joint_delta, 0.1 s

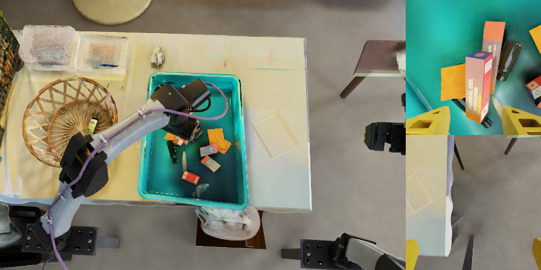R joints -12 77 97 -84 -7 -12, 274 -438 312, 44 3 -90, 3 -100 -2, 93. L joints -45 133 119 -73 -1 -24, 332 74 82, 5 -2 -100, -36 -93 0, 39. Camera -7 -13 1116, 30 2 -95, 6 -100 0

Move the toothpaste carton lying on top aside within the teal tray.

L497505481522500507501
